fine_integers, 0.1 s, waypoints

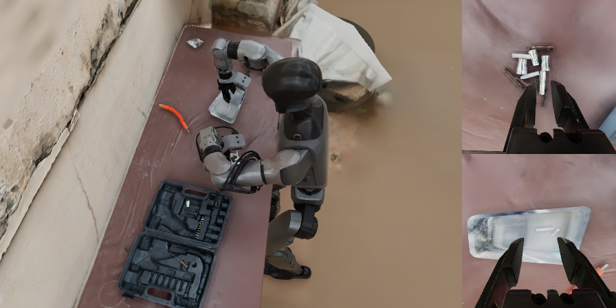R 253 -287 76, -18 4 -98, 22 98 0, 45. L 209 -24 32, -33 -14 -93, -36 93 0, 18. Camera 73 674 1119, 10 -55 -83, -98 -19 1
25256,-28688,7621,-3274,-29435,-235,4518,20887,-2404,3221,5140,-27300,1026,1822

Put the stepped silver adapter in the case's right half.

25268,-28624,7616,-3305,-29392,-161,4457,20933,-2232,1234,5263,-27397,956,1734
